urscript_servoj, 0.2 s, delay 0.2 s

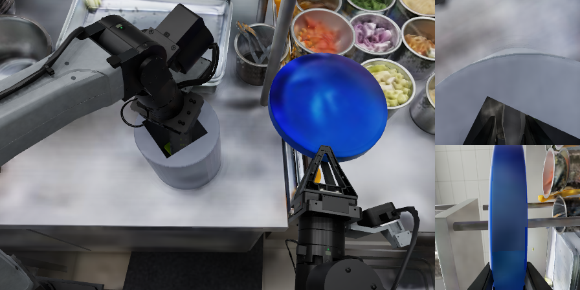R joints 63 41 13 31 65 89, 232 -165 240, 100 -4 2, 3 3 -100, 24. L joints -34 104 90 -63 -3 -14, 327 65 138, 21 -8 -97, -35 -94 0, 22. Camera 44 -37 667, 41 4 -91, 11 -99 0
servoj([1.0940, 0.7083, 0.2246, 0.5407, 1.1311, 1.5519]) # right
rq_move(194) # right
servoj([-0.6004, 1.8228, 1.5732, -1.0974, -0.0514, -0.2388]) # left
rq_move(197) # left

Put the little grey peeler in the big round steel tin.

servoj([1.1191, 0.7546, 0.2321, 0.5764, 1.0856, 1.5503]) # right
rq_move(221) # right
servoj([-0.5989, 1.8274, 1.6804, -1.2099, -0.0434, -0.2388]) # left
rq_move(198) # left
